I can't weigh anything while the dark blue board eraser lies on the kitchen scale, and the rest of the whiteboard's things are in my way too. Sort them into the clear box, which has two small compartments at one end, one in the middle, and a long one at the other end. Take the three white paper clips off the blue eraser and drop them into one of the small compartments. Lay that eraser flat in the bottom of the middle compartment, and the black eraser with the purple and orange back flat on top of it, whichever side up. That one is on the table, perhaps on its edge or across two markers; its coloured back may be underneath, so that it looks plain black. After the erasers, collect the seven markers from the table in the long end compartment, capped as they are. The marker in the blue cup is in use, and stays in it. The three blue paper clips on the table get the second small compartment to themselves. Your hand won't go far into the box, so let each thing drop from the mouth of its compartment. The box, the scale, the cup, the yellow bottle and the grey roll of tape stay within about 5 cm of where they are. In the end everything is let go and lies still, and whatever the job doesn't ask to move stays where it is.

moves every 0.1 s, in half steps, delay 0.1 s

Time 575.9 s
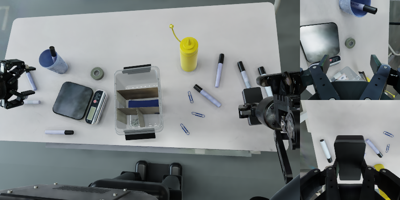C573 R550672281497594534400500491045e539552246 L379657307525586545529449581077e336564236

R461502523498478502490e491504511
R421504543498458504490e477510522
R383508554498438506490e468516532
R351512552496424504490e459522539
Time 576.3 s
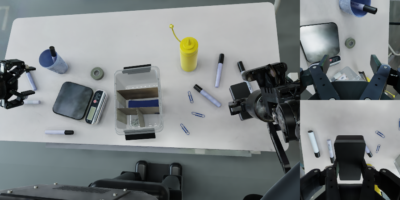C573 R536673288485594531407497464045e535554250 L379657307525586545529449581077e336564236

R331514544494416504490e451528541
R316514533496412502490e445534542
R315516521498414502490e443538540
R316514506500418502490e440542538
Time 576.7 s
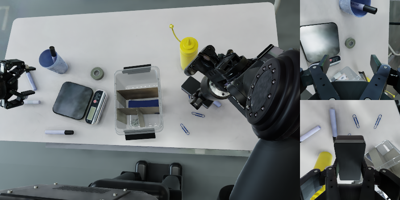C573 R500675295470594514445495417045e526560257 L379657307525586545529449581077e336564236

R325510498502426502490e440544532
R339506493504434502490e444544526
R359502491506446502490e449542521
R383500492506460502490e457536515
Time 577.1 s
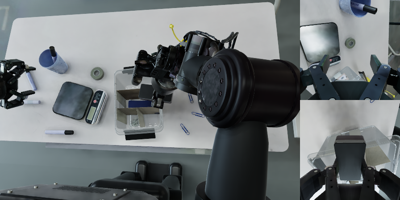C573 R469676295467594501490498401045e516567262 L379657307525586545529449581077e336564236

R411498492504472502490e467528510
R447498494502484502490e480518505
R478500495500494502490e492508503
R492502497
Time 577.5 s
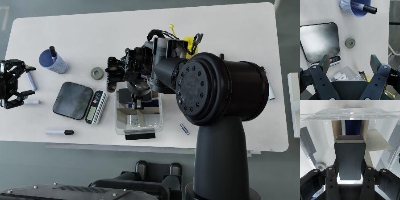C573 R458675294466594499503500400046e511571264 L379657307525586545529449581077e336564236

R496502498
R496502498
hold
R496500498
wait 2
R498506498
R500512498
R500518500
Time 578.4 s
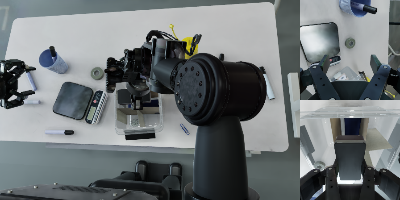C573 R457677293465594498503500400046e510572264 L379657307525586545529449581077e336564236

R502518502
R504518502
R504516502e512522503
R502512502e514520503
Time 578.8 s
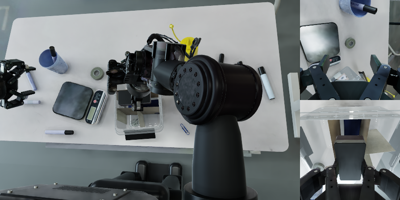C573 R457680293466594499504500400046e510575265 L379657307525586545529449581077e336564236

R500510502
R502512504
R502508502
R502504500
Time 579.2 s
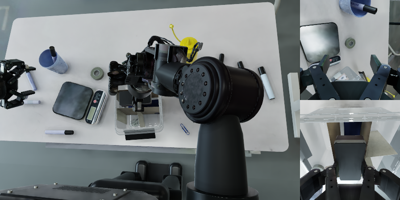C573 R457682294465594499503500400046e511577265 L379657307525586545529449581077e336564236

hold
hold
hold
L495512490496498498462
L491524481492496495462
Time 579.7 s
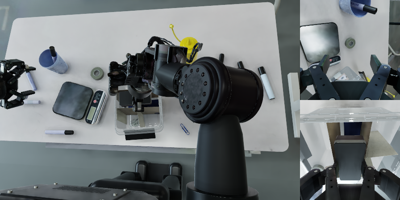C573 R457682294466594499503500400046e511578265 L379658307526586545529449581067e335565236

L482542465485494493473
L477554457481492491491
L477554457481492491500
L477554455480494493500
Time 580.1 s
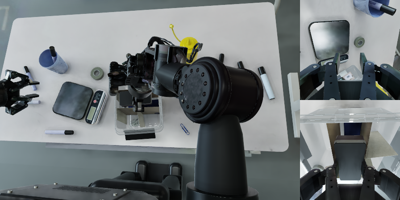C573 R457682294466594499503500400046e511578265 L375666299529588536522457587040e335567236

L477558453480494493500
L477560451478492494500
L484540467486494495500
L484540467486496495500
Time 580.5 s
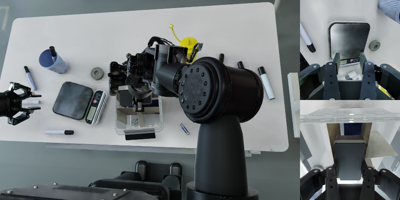C573 R457682294466594499503500400046e511578265 L371676291532591526516467593040e335570239

L481550459482494493500
L477560449478494495500
L484542465486496497500
L484540465486496497500
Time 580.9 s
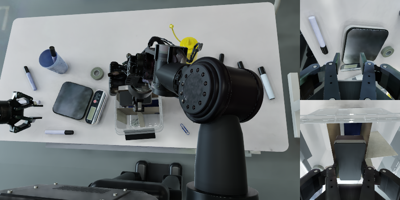C573 R457682294466594499503500400046e511578265 L368685284535592517512477597040e336573242

L481550459482494495500
L479556451478494495500
L485542463484496497500
L488536471488496497500
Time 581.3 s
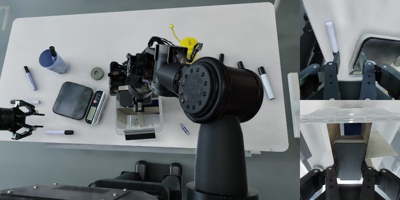C573 R457682294466594499503500400046e511578265 L364694277538592508507488599040e337578245

L490534473488496497500
L490532473488498499500
L495526480492498499500
L495520484494498498500
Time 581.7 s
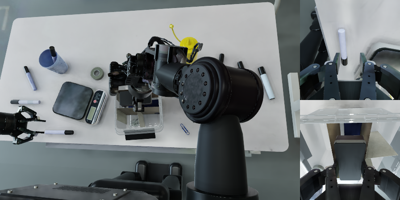C573 R457682294466594499503500400046e511578265 L362699273539592503505495600040e338583247

L497516486494500498500
L497512490
L500512494496500498500
L500514494
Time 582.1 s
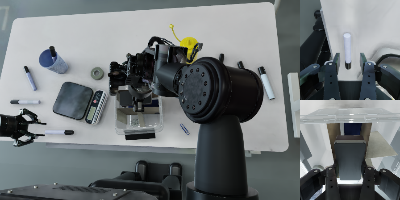C573 R457682294466594499503500400046e511578265 L361702271540592500504498600040e339585248

L499516492496498498500
L499512492
L502508496
L502504498
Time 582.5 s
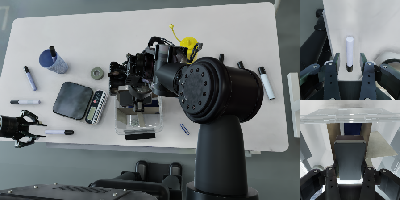C573 R457682294466594499503500400046e511578265 L361704270540591499503500600040e339587249

hold
hold
hold
R500500500500500500515 L502506502
R500500500500500500515 L502512502
